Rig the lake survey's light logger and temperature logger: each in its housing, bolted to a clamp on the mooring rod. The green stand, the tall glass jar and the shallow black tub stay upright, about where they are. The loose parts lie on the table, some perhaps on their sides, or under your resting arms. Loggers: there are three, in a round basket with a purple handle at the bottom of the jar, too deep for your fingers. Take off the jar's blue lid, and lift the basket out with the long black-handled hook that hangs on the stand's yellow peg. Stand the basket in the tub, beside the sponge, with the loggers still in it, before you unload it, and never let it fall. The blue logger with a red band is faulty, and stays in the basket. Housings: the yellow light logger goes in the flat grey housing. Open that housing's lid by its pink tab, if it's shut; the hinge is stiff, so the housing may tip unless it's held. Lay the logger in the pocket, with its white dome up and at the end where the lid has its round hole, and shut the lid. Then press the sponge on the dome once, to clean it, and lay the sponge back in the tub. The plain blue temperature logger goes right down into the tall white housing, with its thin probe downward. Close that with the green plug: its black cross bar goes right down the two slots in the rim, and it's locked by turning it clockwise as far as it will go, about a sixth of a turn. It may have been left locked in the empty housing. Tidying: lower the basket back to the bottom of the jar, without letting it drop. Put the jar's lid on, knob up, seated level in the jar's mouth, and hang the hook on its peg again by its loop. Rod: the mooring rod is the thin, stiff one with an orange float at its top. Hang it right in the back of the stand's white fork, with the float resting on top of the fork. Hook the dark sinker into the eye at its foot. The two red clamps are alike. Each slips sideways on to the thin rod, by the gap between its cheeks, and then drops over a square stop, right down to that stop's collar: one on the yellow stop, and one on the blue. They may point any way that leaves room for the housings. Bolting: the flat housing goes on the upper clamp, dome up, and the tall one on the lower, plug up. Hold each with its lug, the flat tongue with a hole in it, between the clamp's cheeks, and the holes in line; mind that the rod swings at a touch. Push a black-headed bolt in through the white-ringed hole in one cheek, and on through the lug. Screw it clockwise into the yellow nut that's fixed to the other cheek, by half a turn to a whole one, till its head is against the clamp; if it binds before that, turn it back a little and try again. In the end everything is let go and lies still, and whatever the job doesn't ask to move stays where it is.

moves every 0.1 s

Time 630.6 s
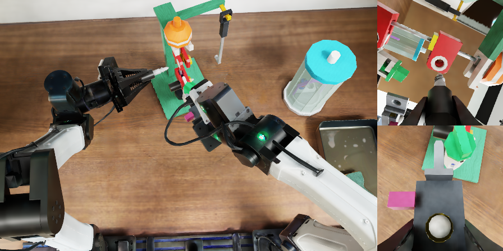C569 R510673317471580552583494556038 L476662343593499537484409539022

R504480509507514507490
R504480509507514507490
R504480509506513507490
R504480509506512507490
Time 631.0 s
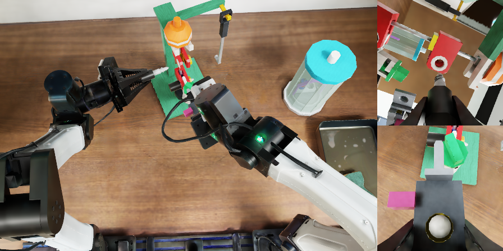C569 R509671319472578556587497548038 L476662343593499537484409539022

R504480509507511507490
R503479509507510506490
R504481508506510506490
R504481508506509505490
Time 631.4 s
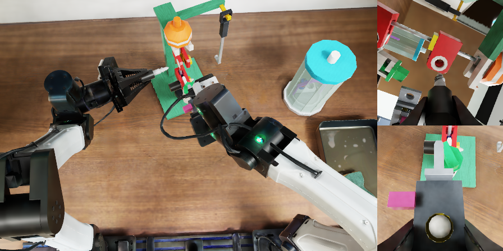C569 R509670320472576559590500543038 L476662343593499537484409539022

R503481512506508504490
R501482515506507503490
R500483517506506503490
R500483518505506503490
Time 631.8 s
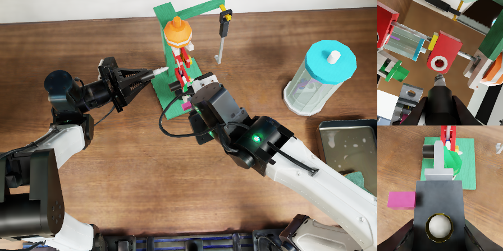C569 R508671321472576559591501542038 L476662343593499537484409539022

R501481519505506503490
R500479519506505503490
R500479520506505503490
R501480517506505503490
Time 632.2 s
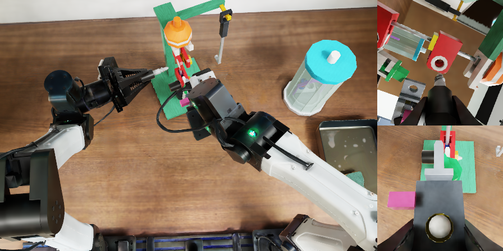C569 R507670324473575560591501541038 L476662343593499537484409539022

R502481514505504503490
R503481512505504502490
R503481512505504502490
R503481511505504502490
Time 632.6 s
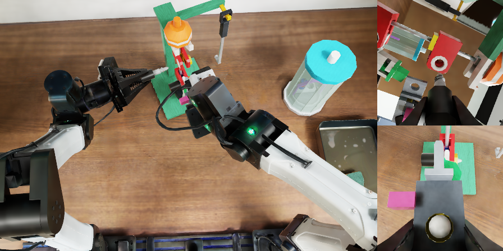C569 R507670325473575560592501540038 L476662343593499537484409539022

R503481511505504502490
R504485509504504502490
R504491506503503501490
R503496503
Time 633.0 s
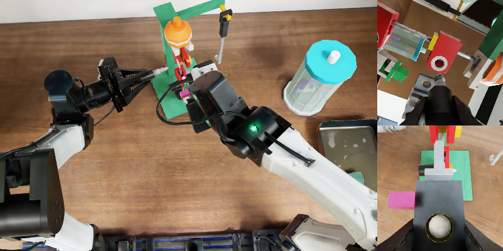C569 R507667327473573563592501538038 L476662343593499537484409539022

R501496501
R501497501
R500497500
R500498500
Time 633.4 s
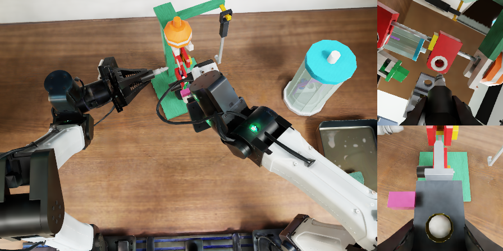C569 R507666328474572564593501537038 L476662343593499537484409539022

R500498499
R500498499
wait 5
R499499502 L502500501501501500490
R497500505 L505500502503501501490
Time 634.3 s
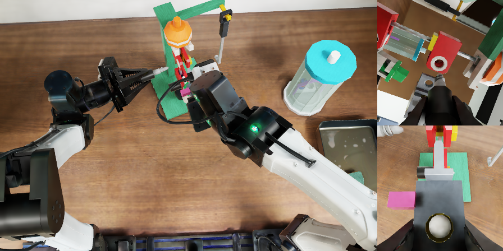C569 R507666328473572565593501537038 L476662343593499537484409538022

R497500507 L506500502503502501490
R496502508500501499490 L506500502504502501490
R495506509 L507500503505502501490
R494509509498501497490 L508500502505502501490
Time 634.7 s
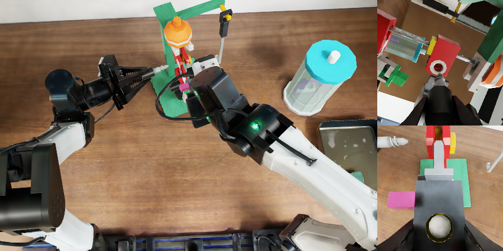C569 R507663330473570566593502536038 L476662344593498537484408536022

R496511507498500497490 L507500500504502501490
R497510505498500497490 L506499499503502501490
R499510503498500498490 L505499499503501501490
R499510503498500498490 L505499499
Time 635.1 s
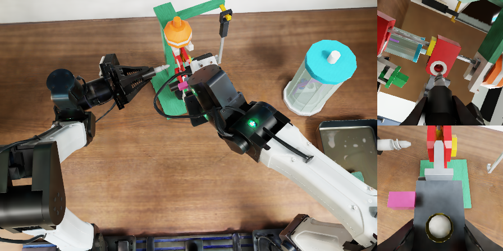C569 R506663330473570566593502536038 L476662344593498536485407535022

R499510503498500497490 L505499499
R498510503498500497490 L504499499
R499509502 L502499499
R500505501
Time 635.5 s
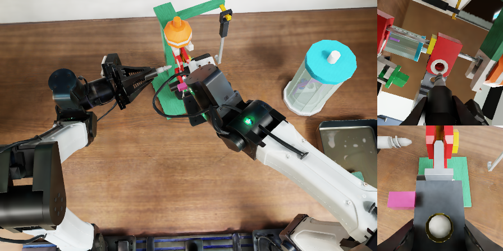C569 R506666331474571565593501536038 L477662344594498535486407533022

hold
hold
hold
R499501501
R499501502
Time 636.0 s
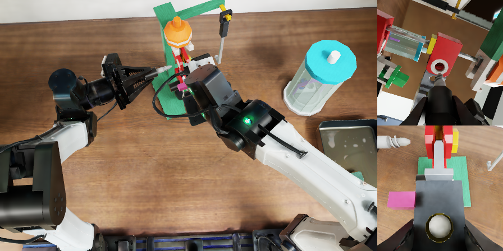C569 R506666331475572565593500536038 L478662344594498535486407533022

R499501504
R499500504500500501490
R498499505
R497498504
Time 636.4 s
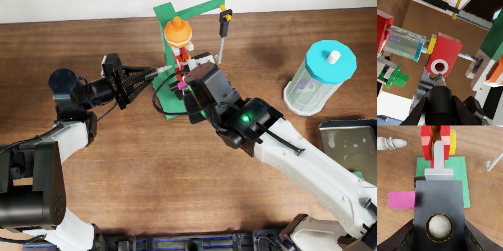C569 R506667332476572565594500535038 L478662344594498535486407533022

R495498506
R495499508
R495499506
R495499505
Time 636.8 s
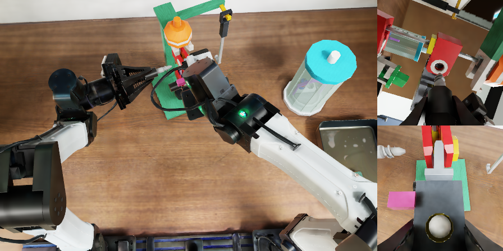C569 R505667335476572565594500534038 L478662344594498535486407533022

R495498506
R495498506
R495499506
R495499507
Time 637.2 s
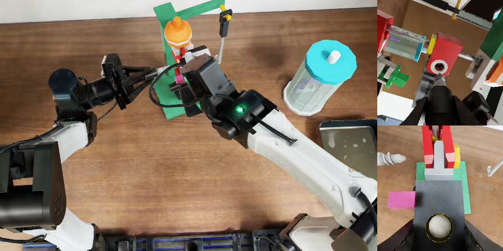C569 R504666337476572565594500535038 L478662344594498535486407533022

R496499506
R497499504
R498499502
R498499501
R498499501
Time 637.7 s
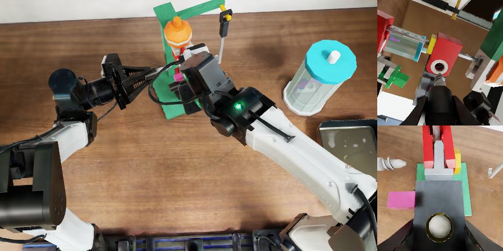C569 R504666338475572565594501535038 L478662344594498535486407533022

R498499501
hold
hold
hold
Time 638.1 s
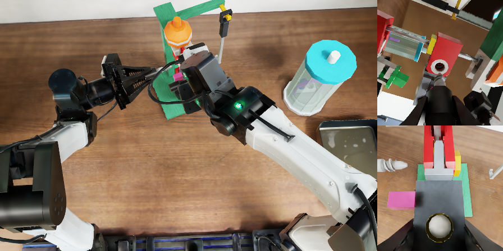C569 R503666338475572565593501536038 L478662344594498535486407533022

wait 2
L503500501
L506500503
L506500503
L506499505
L506499506
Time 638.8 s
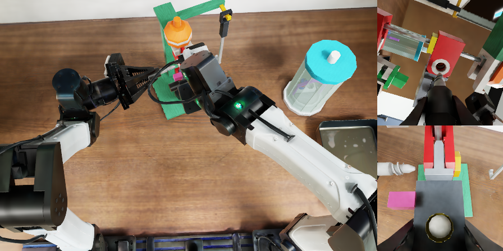C569 R503666338474572565593501536038 L480662344594498535486407533022

L505499506
L503500506
L501501505
L500501505
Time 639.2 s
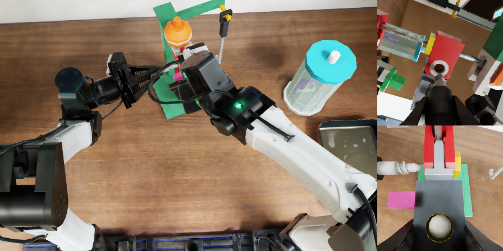C569 R503666338474572565593501536038 L481662344594498535486407533022

L500502505
L500502504
L500502504
L500504503
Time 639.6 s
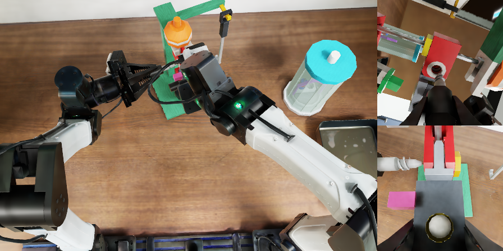C569 R503666338474572565593501536038 L481661345594498535486406532022

L500504502
L500504501
hold
hold
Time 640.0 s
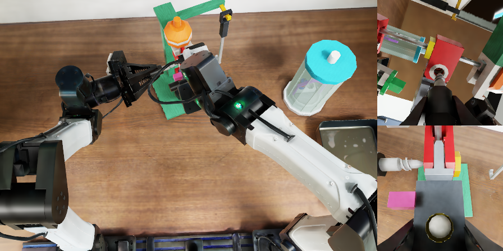C569 R503666338474572565593501536038 L481662346594498535486407533022

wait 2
L502500501
L505500502
L507500503
L508499503
L505499503
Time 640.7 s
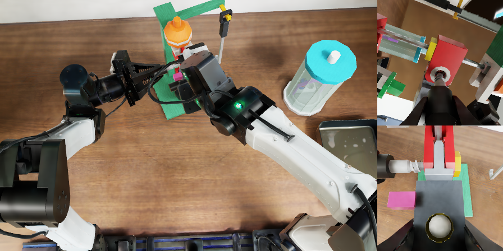C569 R503666338474572565593501536038 L483662346594498534486407533022

L502499502
hold
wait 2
L502500502
L504500502
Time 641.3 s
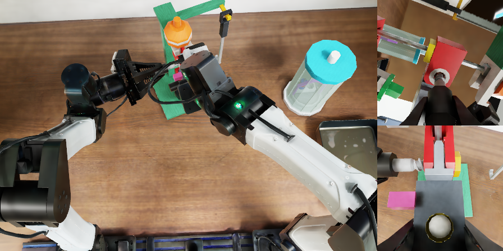C569 R503666338474572565593501536038 L484662347594498535486407533022

L506500503
L506500503
L506500503
L506499503
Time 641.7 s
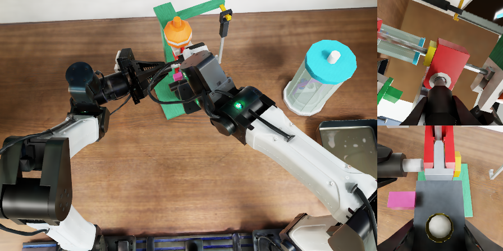C569 R503666338474572565593501536038 L486662347594498535486407533022

L504499502
L502499501
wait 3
L502500500
L504500501
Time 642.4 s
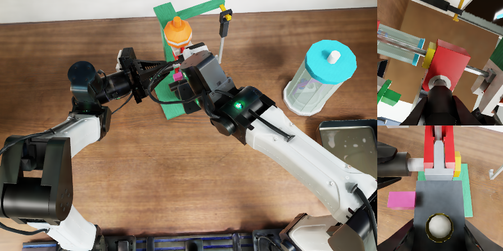C569 R503666338474572565593501536038 L487662348594498535486407533022

L505500502
L505500502
L505499502
L505499502
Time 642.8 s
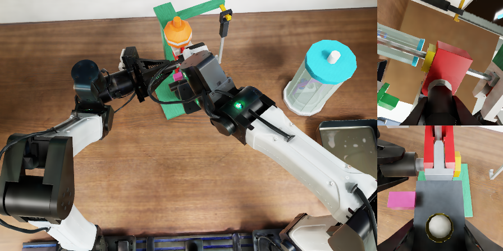C569 R503666338474572565593501536038 L489662349594498535486407533022

L503500501
L502500500
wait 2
L502499500501500500490
L503499500503499501490
L503499500515499506490
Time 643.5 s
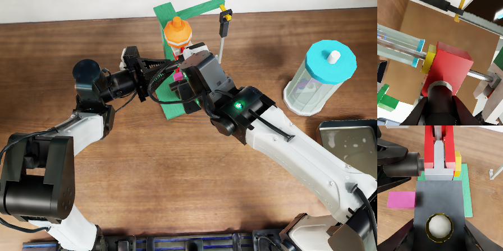C569 R503666338475572565593501536038 L489662349593499535487406531022

L502499500527499511490
L502499500536499515490
L502498499540499517490
L502498499542499517490
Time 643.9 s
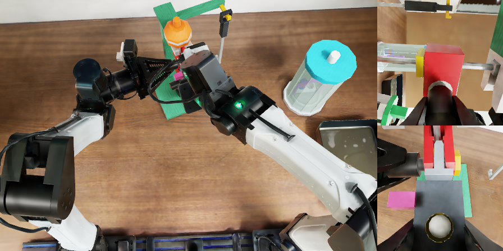C569 R503666338475571565594501535038 L490662349593499536499400500022

L502498499544499517490
L501499499544499518490
L501499498545499518490
L501499498545499518490
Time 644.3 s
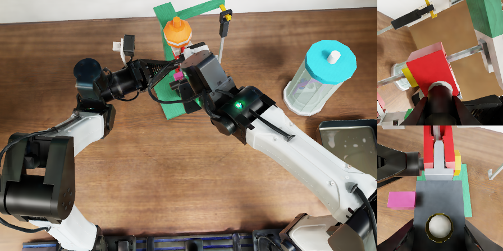C569 R503666338475571565594501535038 L490662349593500536516410459022

L501499498544499518490
L501499499545499518490
L501499498545499518490
L501499499540500516490
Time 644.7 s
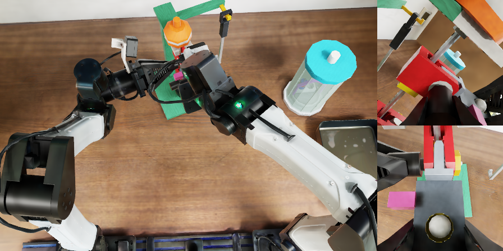C569 R503666338475572565594501535038 L490662348593500537529439426022

L502499499535500514490
L501499499536500515490
L501499499539500516490
L501499499542500517490
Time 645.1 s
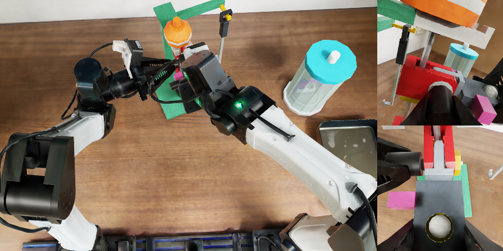C569 R503666338475572565594501535038 L491662348593500537536474411022

L501499498543500517490
L501499498544499518490
L501499499544499518490
L501499499544499518490
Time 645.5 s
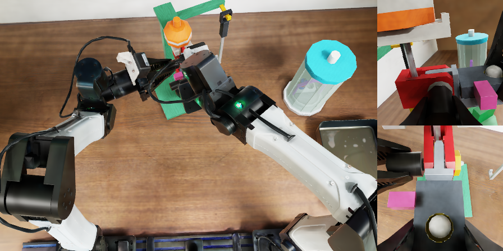C569 R503666338475572565594501535038 L491662348593500538537519409022

L500499499544499518490
L500499498544499518490
L500499498544499518490
L500499498544499518490
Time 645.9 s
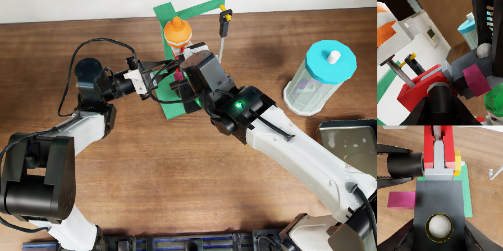C569 R503666338474572565593501535038 L491663348592500538530561427022

L500499498544499518490
L500499498544499518490
L500499498543499518490
L500499498537500515490
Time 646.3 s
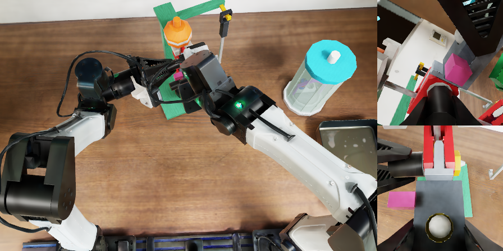C569 R503666338474572565593501535038 L491663348592499538517590460022

L501499499531500513490
L501499498520500508490
L500499498512500505490
L500499498505500502490
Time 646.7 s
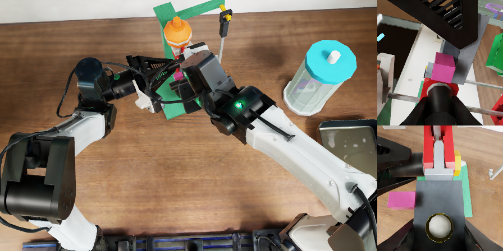C569 R503666338474572565593501535038 L491664348592499538509598481022

L500499498
L500499498
L500499498
L500499498
L500499498
L500499498
L500499498
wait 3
L501499499506500502490
L501499499512500505490
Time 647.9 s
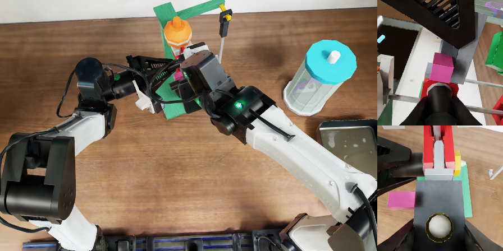C569 R503666338474572565594501535038 L491664348592499538508598483022

L501500499518500507490
L501499499522500509490
L501500499523500509490
L501499499524500510490
